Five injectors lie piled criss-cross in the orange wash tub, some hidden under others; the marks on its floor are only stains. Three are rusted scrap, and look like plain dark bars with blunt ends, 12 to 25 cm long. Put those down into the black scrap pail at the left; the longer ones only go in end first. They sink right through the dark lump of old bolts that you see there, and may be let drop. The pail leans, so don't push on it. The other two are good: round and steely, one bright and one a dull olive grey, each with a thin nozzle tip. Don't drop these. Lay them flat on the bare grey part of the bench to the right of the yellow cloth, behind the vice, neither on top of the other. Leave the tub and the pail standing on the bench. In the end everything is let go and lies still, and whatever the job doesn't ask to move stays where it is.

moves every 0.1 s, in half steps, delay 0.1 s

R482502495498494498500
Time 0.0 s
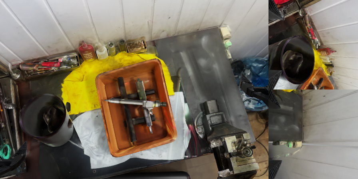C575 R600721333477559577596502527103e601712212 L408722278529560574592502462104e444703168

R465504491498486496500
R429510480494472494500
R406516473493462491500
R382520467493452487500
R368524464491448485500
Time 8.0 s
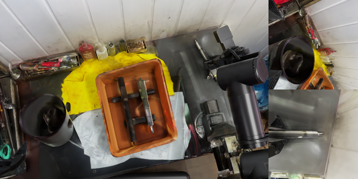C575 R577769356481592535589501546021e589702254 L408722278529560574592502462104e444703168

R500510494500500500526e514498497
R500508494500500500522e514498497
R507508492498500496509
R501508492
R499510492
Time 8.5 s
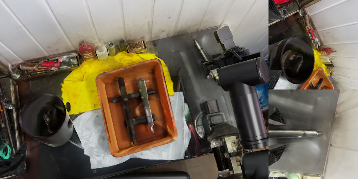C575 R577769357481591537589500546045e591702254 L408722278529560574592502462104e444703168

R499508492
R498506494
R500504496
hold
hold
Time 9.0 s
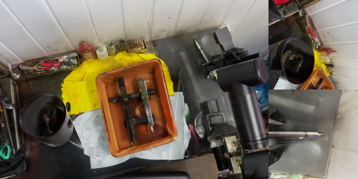C575 R576770356482592536589500546046e591702254 L408722278529560574592502462104e444703168

R502492498
R502484498
R502456498
R502434496
R492418495504484494500
R481418488505472490500
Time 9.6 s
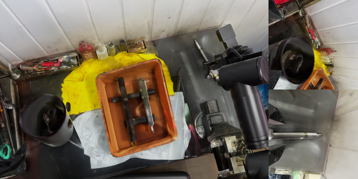C575 R576761353481592535588500547046e595700254 L408722278529560574592502462104e444703168

R468436475507456483500
R456452468510442479500
R443474457510430475500
R441484457510424471500
R436492453510422471500
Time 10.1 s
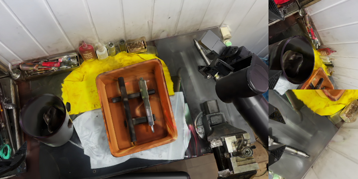C575 R565749345480593532555484582046e609694253 L408722278529560574592502462104e444703168

R438490453512422473500
R438490451510422473500
R439490453510422471500
R437488455512422471500
R437488455512424473500
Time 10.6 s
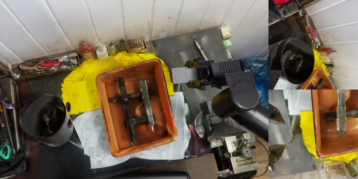C575 R548747333483595527484470594046e617687255 L408722278529560574592502462104e444703168

R437488455510424473500
R437488457510422473500
R437486459512422473505
R437486459512424473505
R435486459510424473500
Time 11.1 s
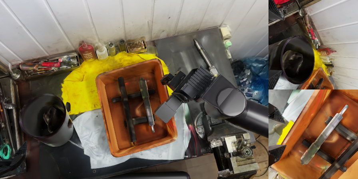C575 R532745320488596526421475556048e616680262 L408722278529560574592502462104e444703168

R435486461512424473500
R442486467512430475500
R448488470510438477500
R460490479509450483500
R467490483507460487500
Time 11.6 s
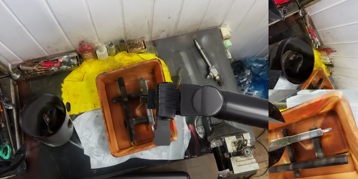C575 R518743309492596527400492497050e606674272 L408722278529560574592502462104e444703168

R479494490505474490500
R484494495505482492500
R494498500502492494500
R498498504
R502498504
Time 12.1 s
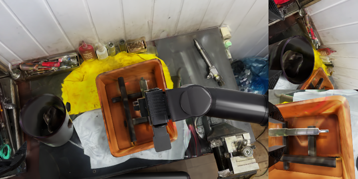C575 R513742306493596529402499479050e600672276 L408722278529560574592502462104e444703168

hold
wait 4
R504514506
R507530515498500500500
R509548519
R508558521
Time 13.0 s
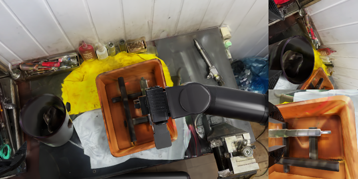C575 R514745309493596529402500479050e600672276 L408722278529560574592502462104e444703168

R503554512
R502544506
R498534504
R498530504
R498522502
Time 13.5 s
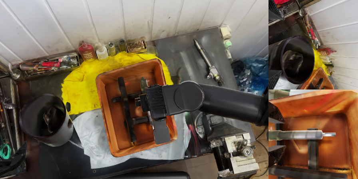C575 R515756312494596529402500479050e597675275 L408722278529560574592502462104e444703168

R498518500
R498510500498500500460
R498506498498500500460
R498502498500500500460
R500502498500500500474
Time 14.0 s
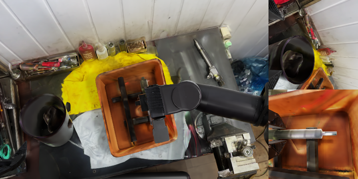C575 R515759313494596528402500479027e596675275 L408722278529560574592502462104e444703168

R500502498500500500474
R500502498500500500474
R500492498
R500484498
R508464507
R512444521
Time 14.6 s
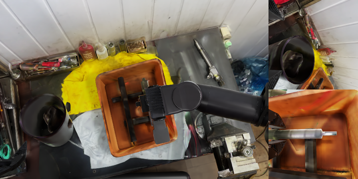C575 R516758311495596527402501479027e597675275 L408722278529560574592502462104e444703168

R534438547
R551442560
R578456580502502502490
R593466594
R604482601502502500490
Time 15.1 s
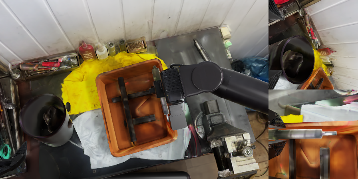C575 R528748323493596526402499478027e604667276 L408722278529560574592502462104e444703168

R601490598
R588512585
R576532574
R556546553498502500490
R541548539
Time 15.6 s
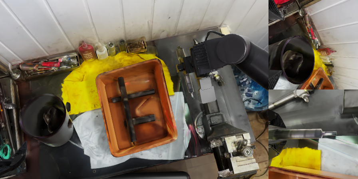C575 R551752343493596526402499478027e606662277 L408722278529560574592502462104e444703168

R520546526
R513544515
R504532506
R500518506
R496504504
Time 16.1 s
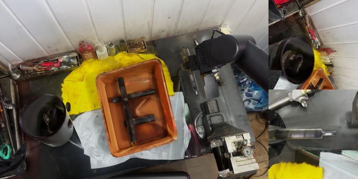C575 R556763347494597525402500478027e602664278 L408722278529560574592502462104e444703168

R496498504
R498496504
R496496504
R496496504
R496496504
R498496504
R498496504
R502506506
R507518509
R511528507
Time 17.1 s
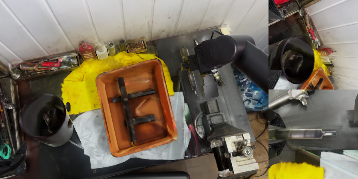C575 R555764348493596526402499478027e601665278 L408722278529560574592502462104e444703168

R512536503
R506528500
R504518498
R502510498500500498526
R502506498500500498526
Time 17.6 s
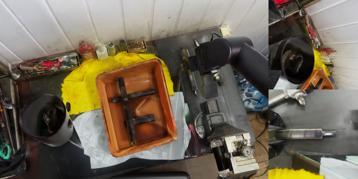C575 R557769349493596526402499479028e599666279 L408722278529560574592502462104e444703168

R502506496500500498522
R502506496498498500509
R502506494
R506506496
R504502498
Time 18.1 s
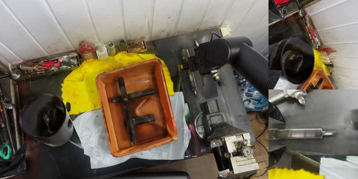C575 R557770349493596526402499478051e598666279 L408722278529560574592502462104e444702168

hold
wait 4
R502494500 L514496505500510502500
R502488498 L527492510500520506500
R500464496 L551484518501540512500
R498444496 L568480523501556516500e417466504
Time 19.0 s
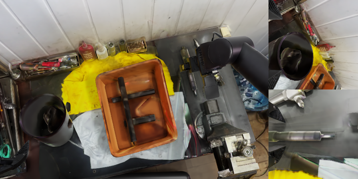C575 R558769348494597525402500478051e600665279 L413721280535561571588505452104e440701169

R504416500502500500540 L586476529498568520500e392460524
R510402499502500500540 L596476530498576524500
R522400502504500502540 L599478536500582524500
R532406503504500502524 L599482538500582524500
R530432502502500500512 L597488540500580524500
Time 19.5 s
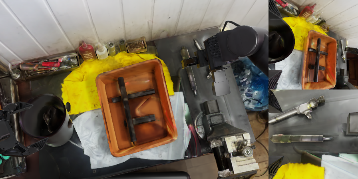C575 R562749346494597525402500479094e609658277 L436715287560570539540517410104e416692181

R522454504502500500505 L597490540502580524500e389416636
R508478501 L595496540502580524500e399390657
R502490502 L589504537502580526500
R496496500 L587514541502580526460
R496496500 L590520549506584527460e563534698
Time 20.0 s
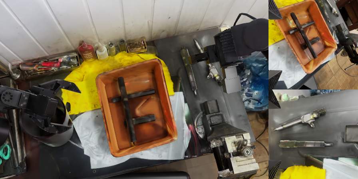C575 R566741347494596526402500479103e613655276 L461716294559581497471517406102e396676215

R496496500 L614538559506596529460e611562715
R496498502 L633552567508606529465e636534731
L635558567508602529480e641494720
L617562563508592527489e641460692
L586548551508568521500e622454638
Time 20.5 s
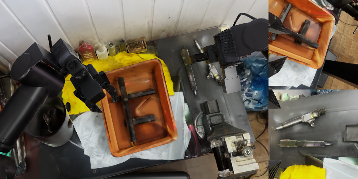C575 R566741347494596526402500479103e613654276 L483730302530589466416508446051e415682252

L555534538505544516500
L534522525503528510500
L529518514502518506500
L513506509502508502500e521480520
L504502502e505484510
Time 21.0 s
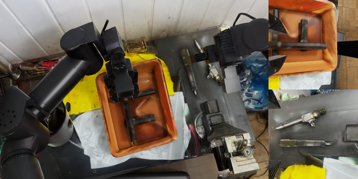C575 R566741347494596526402500479103e613654276 L495738308510592462403500476049e436676272

L496498504
hold
hold
hold
L498514496
L499528488498502500500
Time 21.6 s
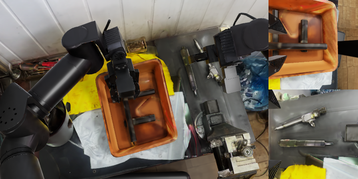C575 R566741347494596526402500479103e613654276 L495739309509592463403500477049e436674273

L498548478
L502558474e496500498
L504552474e496492502
L493536485
L497526492
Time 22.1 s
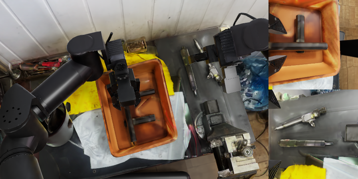C575 R566741347494596526402500479103e613654276 L496749304509592462403500478049e436675272

L499526490
L499522490e500490504
L499518492e499486508
L494506502500500504460
L496502502500500502460
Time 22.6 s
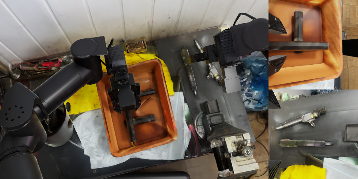C575 R566741347494596526402500479103e613654276 L496754302509592461403500478045e436674273

L500500500500500500461
L500500500500500500479
L500500500500500500481
L500500500500500500481
L500490500500500500481
L500480500
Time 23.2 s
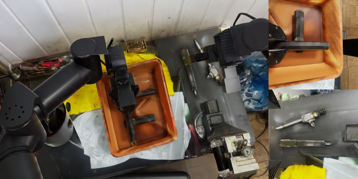C575 R566741347494596526402500479103e613654276 L496754302508592461403499478020e435673272

L494450502506500500490
L486424503510500501490
L470392504518502501490
L456376503526502502490e410420473
L440366499536502503490e397410456
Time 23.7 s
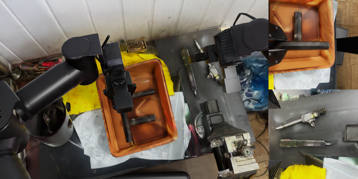C575 R566741347494596526402500479103e613654276 L491739300506595469402499478020e424666269

L426364500542502507490
L412370497548502508490
L408376497554502508490
L396388494558502509490
L390396491561502509490
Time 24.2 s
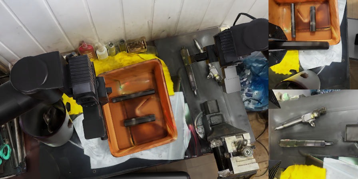C575 R566741347494596526402500479103e613654276 L472708299500600507402501481020e401649250

L375416488567502511490
L367430485571502514490
L371450482563498513490
L379464480557496511490
L399480482547496510490
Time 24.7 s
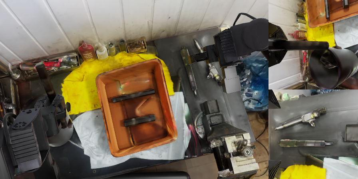C575 R566741347494596526402500479103e613654276 L443692297493578562401502487020e388640203

L413490481537496509490e562486328
L443496485526498504490e553492384
L455504484516496503490
L480502494508498501490
L492496499
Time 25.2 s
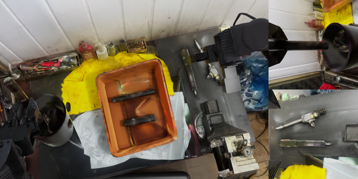C575 R566741347494596526402500479103e613654276 L428691293489560579401500487020e399638169

L500492504
L500492504
L498492504
L498494504
L498494502
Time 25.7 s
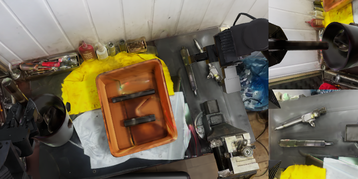C575 R566741347494596526402500479103e613654276 L428690293489559580401500486020e399638168

L500496502
hold
hold
hold
L500514500
L500526500
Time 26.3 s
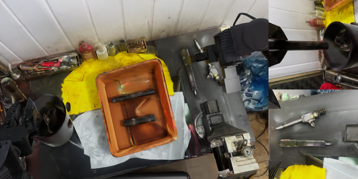C575 R566741347494596526402500479103e613654276 L427690294489559580401500486020e399639168

L504552496
L506572494
L509586491
L507588491
L505586490
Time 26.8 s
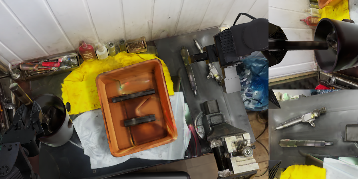C575 R566741347494596526402500479103e613654276 L427703294488557581401499486020e398641170

L507582491e479498534
L507570491496500498528e479494538
L507566489494500498528
L505548490494500500524
L501536490494500500510
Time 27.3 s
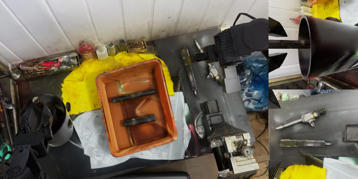C575 R566741347494596526402500479103e613654276 L428718294488557581401500486040e395642177

L500520494
L498514494
L500510494
L500510494
L500510494
L500510494
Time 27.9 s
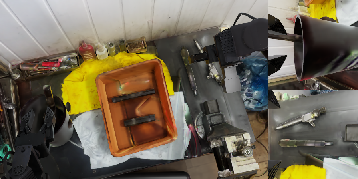C575 R566741347494596526402500479103e613654276 L428721294489558581401501485046e394643178

L498506494
L498504496
hold
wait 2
L500490496
L500480494
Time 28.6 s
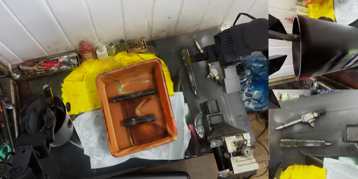C575 R566741347494596526402500479103e613654276 L428721293489559580401500486046e394642178

L512468495500506502500
L522464496496510504500
L546476506489524507500
L567490517485536513500
L594516533479548516500e454502631
